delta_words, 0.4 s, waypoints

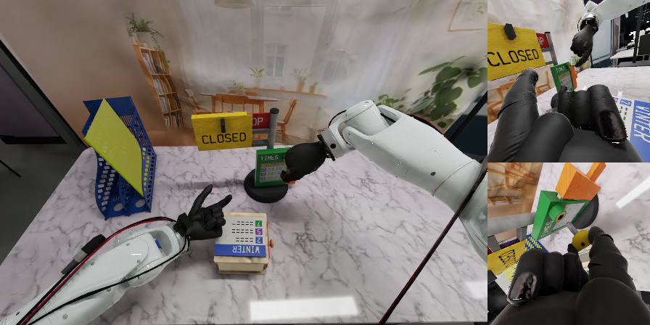R 149 502 434, 1 99 10, 100 -2 8, 40, tips 11 -110 202, 15 -165 200, -3 -121 122, 12 -123 89, 27 -118 103. L -59 494 339, 40 -41 82, 69 72 2, 57, tips -30 98 222, -29 166 205, -22 118 121, -8 119 114, 8 117 107. Camera 704, 0 73 68, 100 0 0

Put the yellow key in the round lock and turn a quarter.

R left 1 up 1 tipaway 0 close 40t499500500i500500500 L right 107 down 14 away 64 tipnear 19 ccw 7 tipright 3 open 4t500500500i500500500
